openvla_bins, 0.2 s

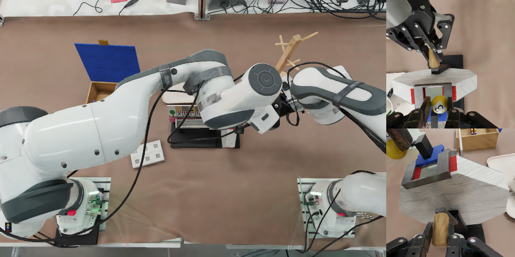R 220 -34 898, -66 35 66, 2 -87 49, 23. L 145 -35 790, 2 17 99, -5 98 -17, 25. Camera 1046, -1 -32 -95

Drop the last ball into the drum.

128 128 128 128 128 128 1 129 129 134 129 127 129 0
